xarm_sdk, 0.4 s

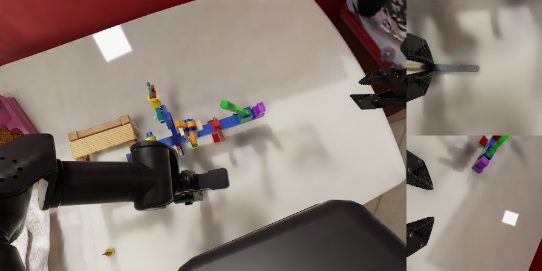R 316 -432 241, 40 28 -87, 57 -82 0, 43. L 232 18 15, -5 -26 -96, -98 19 0, 11. Camera 168 29 942, 23 -8 -97, -33 -94 0
right.set_servo_cartesian([315.6, -431.9, 240.8, -179.9, -29.5, 34.6])
right.set_gripper_position(387)
left.set_servo_cartesian([232.0, 18.2, 14.5, 179.8, -15.5, -101.1])
left.set_gripper_position(102)

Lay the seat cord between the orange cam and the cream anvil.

right.set_servo_cartesian([315.5, -431.8, 240.8, -179.9, -29.5, 34.6])
right.set_gripper_position(393)
left.set_servo_cartesian([230.5, 20.5, 33.0, 179.6, -14.8, -101.0])
left.set_gripper_position(0)
